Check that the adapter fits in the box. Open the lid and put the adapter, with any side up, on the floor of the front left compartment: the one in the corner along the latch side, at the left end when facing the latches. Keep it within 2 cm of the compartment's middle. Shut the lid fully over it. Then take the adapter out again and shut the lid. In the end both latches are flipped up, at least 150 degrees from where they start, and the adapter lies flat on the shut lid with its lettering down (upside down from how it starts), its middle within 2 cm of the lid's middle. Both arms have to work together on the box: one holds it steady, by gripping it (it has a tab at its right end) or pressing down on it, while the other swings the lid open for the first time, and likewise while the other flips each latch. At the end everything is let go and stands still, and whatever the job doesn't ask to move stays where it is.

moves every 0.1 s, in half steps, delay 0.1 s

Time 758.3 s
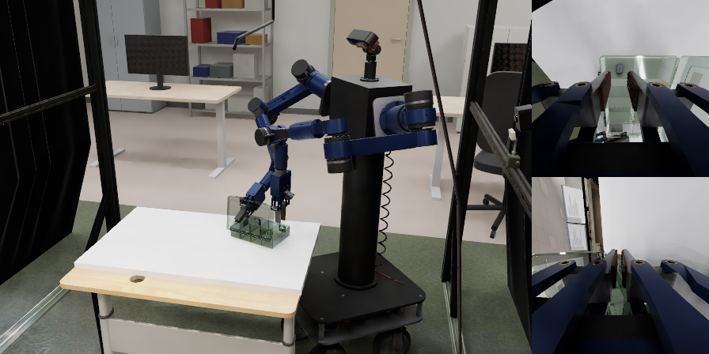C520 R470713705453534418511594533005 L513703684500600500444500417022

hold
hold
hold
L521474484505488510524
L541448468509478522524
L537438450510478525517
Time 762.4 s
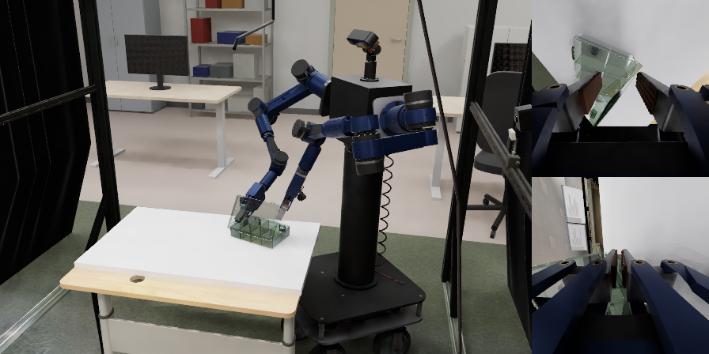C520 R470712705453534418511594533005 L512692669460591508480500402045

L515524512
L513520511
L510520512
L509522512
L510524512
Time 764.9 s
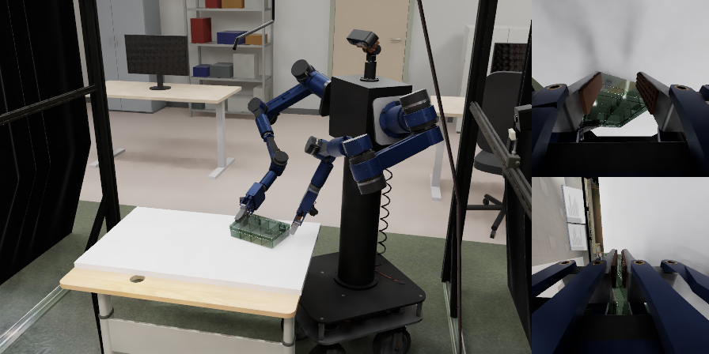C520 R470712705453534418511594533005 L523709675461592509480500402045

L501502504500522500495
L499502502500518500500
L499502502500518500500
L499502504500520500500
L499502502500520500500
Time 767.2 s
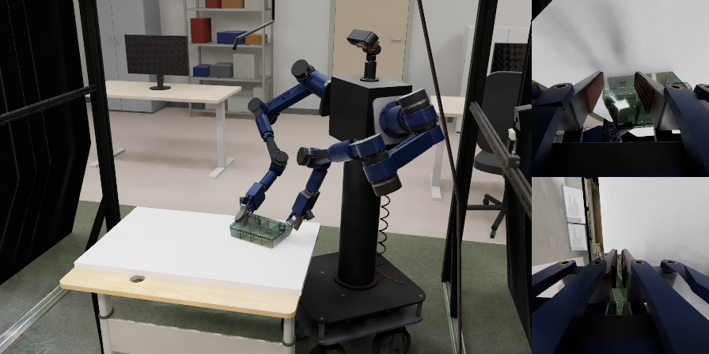C520 R470712705453534418511594533005 L523711678469592526436500423040

L497500503
L494500504
L495500502
L497500503
L497500503
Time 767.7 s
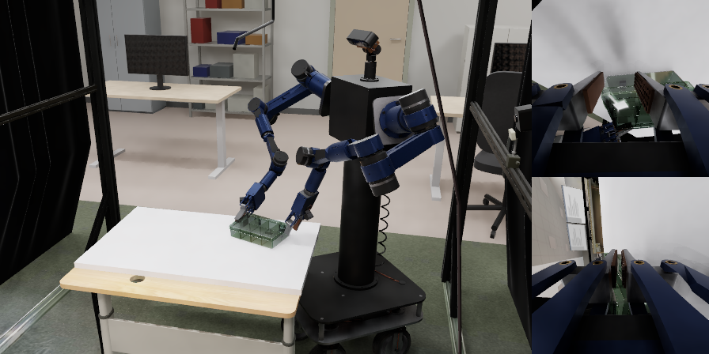C520 R470712705453534418511594533005 L522711678469592525437500422040

L495500502
L495500502
L500500500
L500500500
hold
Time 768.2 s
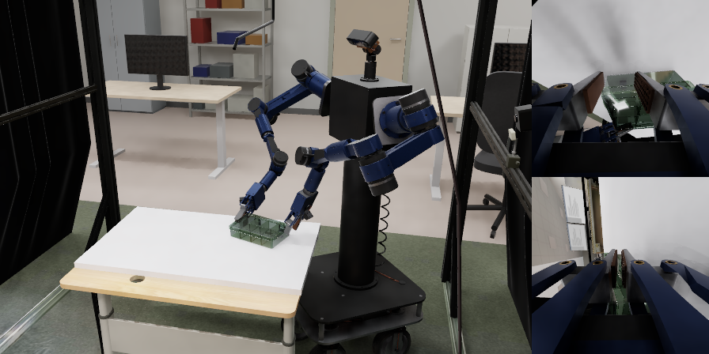C520 R470713705453534419511594533005 L522711679469592525438500422040

L500500500
L503500499
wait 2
L497500501
L497500503
L497496503
L496492501
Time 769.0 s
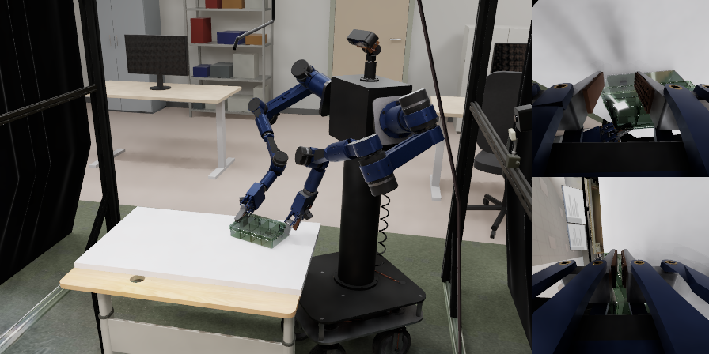C520 R470713705453534419511594533005 L522711679469592525437500422040

L496488501
L496484501
L496480501501494503500
L494478500501488503500
L492476499500482500500
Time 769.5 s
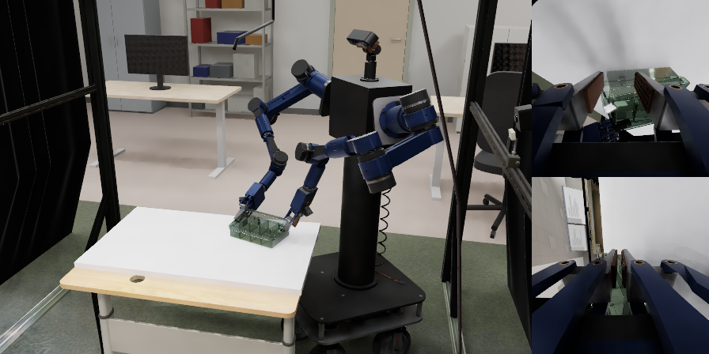C520 R470713705453534419511594533005 L521708679468592524441501420040

L491476501500476500500
L492476499499474502500
L490476498499474502500
L492462493500472500500
L495450485500470500500
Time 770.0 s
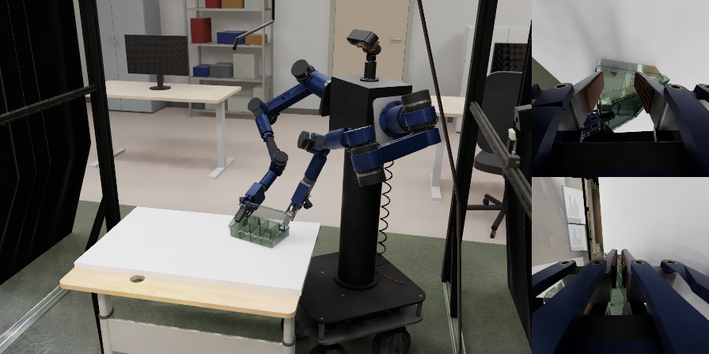C520 R470712705453534419511594533005 L519701678463592515462500407040

L490452481499472502500
L484458479499474502500
L480462472500484500500
L476462466
L476472468
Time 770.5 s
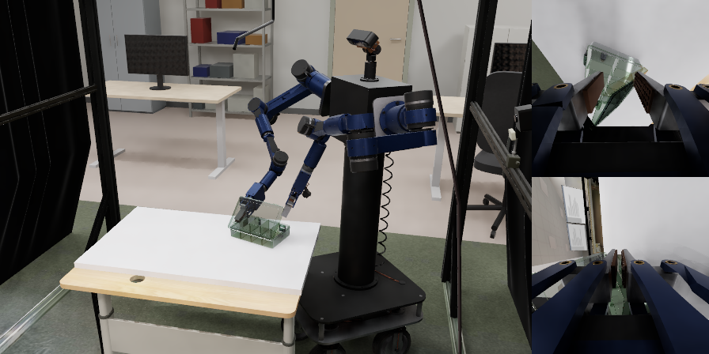C520 R470712705453534418511594533005 L516690672460592507481500402040

L480482474
L485486477
L484486479
L490490488
L488492487
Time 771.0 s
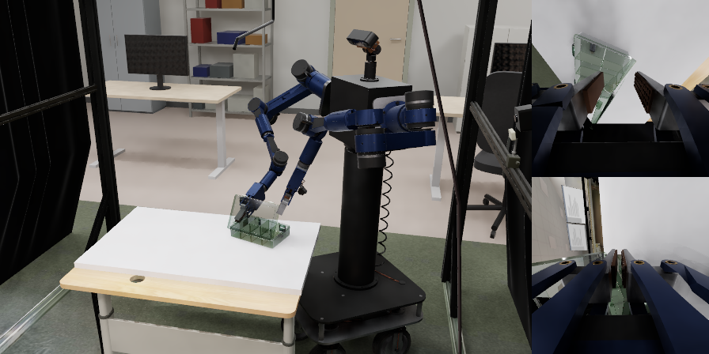C520 R470712705453534418511594533005 L512685666460592507481500402040

L483492481
L482490479
L483492481
L481494482
L479494482
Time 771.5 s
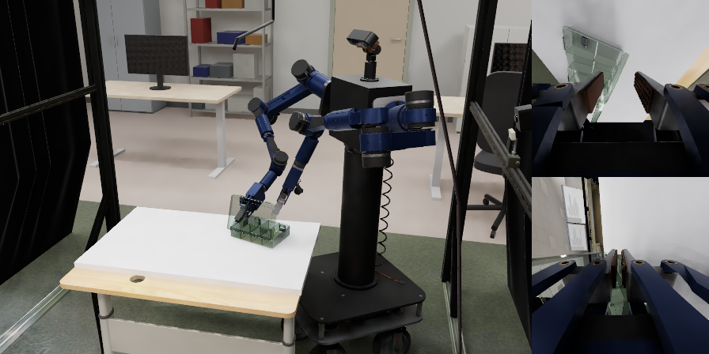C520 R470712705453534418511594533005 L508683662460592507481500402040

L482494485
L493496491
L498498493
L516486486
L531476479
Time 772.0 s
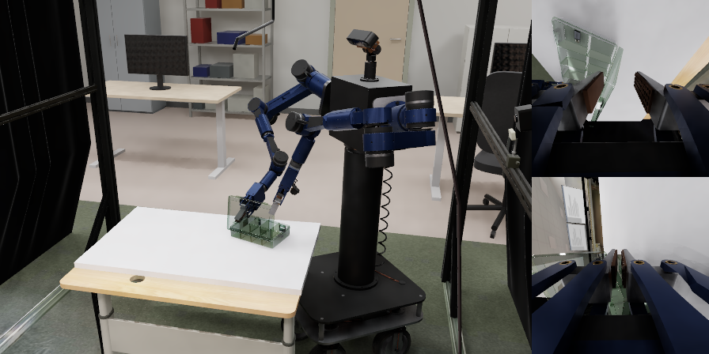C520 R470712705453534418511594533005 L505682659460591507481500402040

L538466478
L541462481
L544454514500500500483
L547446547500500500483
L543440562499502502489
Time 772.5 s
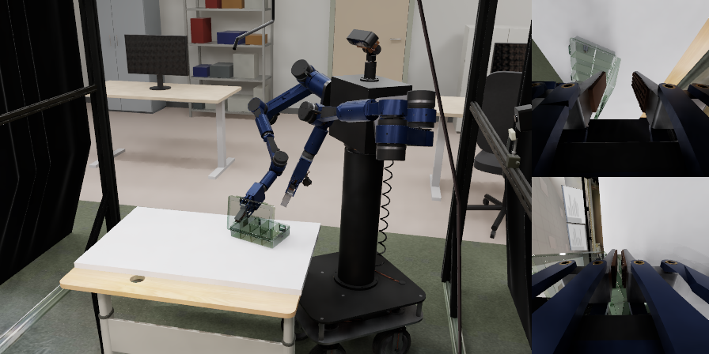C520 R470712705453534418511594533005 L516672658461592507482500402028

L539436563
L521462537
L503488510
hold
hold
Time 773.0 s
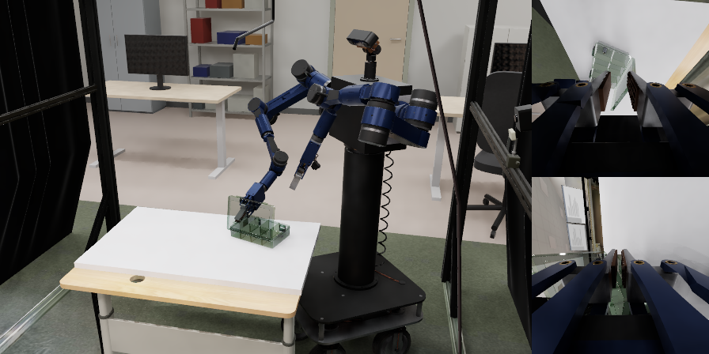C520 R470712705453534418511594533005 L523662668460591508481500402022

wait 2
L495504502
L483516505498504495500
L473530511493508489500
L463546519489512483500
L461564526488516481500
L463580531489518477500
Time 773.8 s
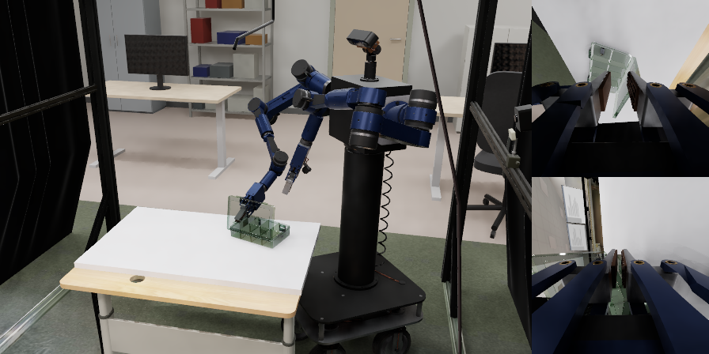C520 R470712705453534418511594533005 L516669670468595504473496404022

L472590537490520475500
L481596542492522474500
L493598544494522475500
L504592542496518477500
L510580536497516480500
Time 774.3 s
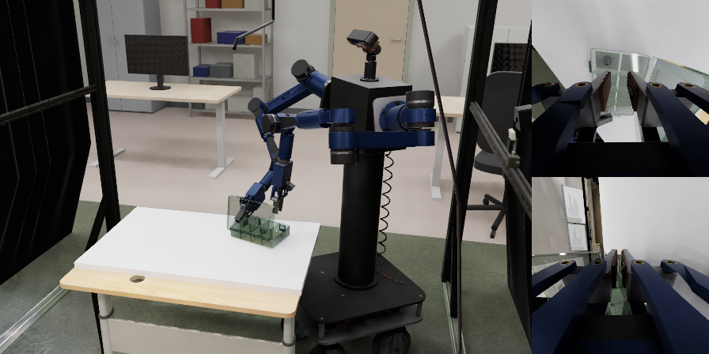C520 R470712705453534418511594533005 L509693679490600501454496411022

L511560529499512485500
L510536519499506491500
L506514506
L501504503
hold
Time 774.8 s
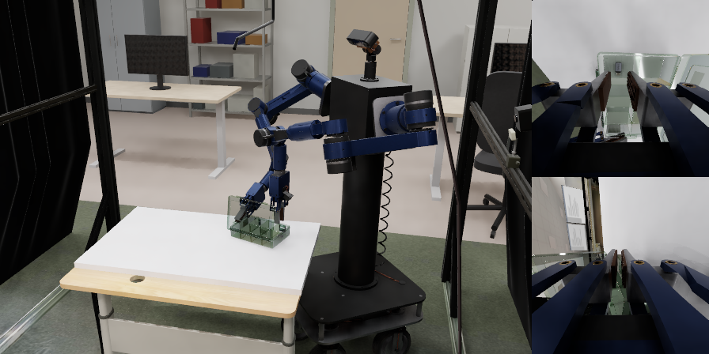C520 R470712705453534418511594533005 L511704684500600500447500415022

hold
hold
L500528500500502500500
L504582499500504500500
L513594500
L513550500
